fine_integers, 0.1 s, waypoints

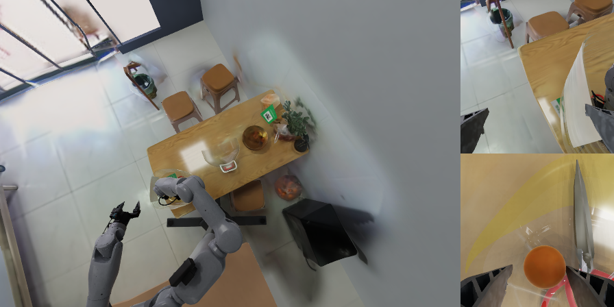R 391 -68 35, -21 6 -98, 98 -3 -21, 43. L 496 88 335, 51 -45 -73, -68 -73 -3, 81. Camera 157 -367 1402, 12 -13 -98, -73 -68 0
39087,-6801,3539,-21196,-20538,1635,4279,49648,8794,33494,25209,-10089,10069,8118

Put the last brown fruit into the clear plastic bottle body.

39517,-7378,11142,-21234,-20532,1656,4267,49597,8803,33482,25181,-10039,10056,8223
